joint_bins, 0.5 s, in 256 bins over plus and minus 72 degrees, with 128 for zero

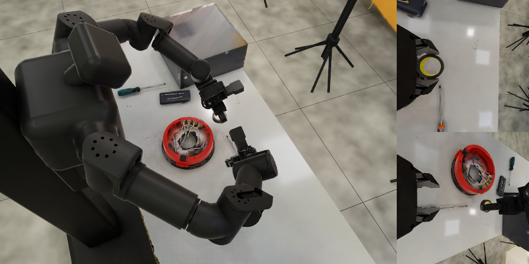R joints -80 -48 114 -93 -41 15 31, 431 -140 115, 4 50 -86, 100 1 5, 55. L joints -65 30 -93 -79 128 26 58, 478 97 82, 25 0 -97, 1 -100 0, 65. Camera 81 -566 1189, 21 48 -85, 92 -39 0

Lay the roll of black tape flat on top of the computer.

147 143 123 191 131 76 145 156 121 167 136 100 140 135 135 119
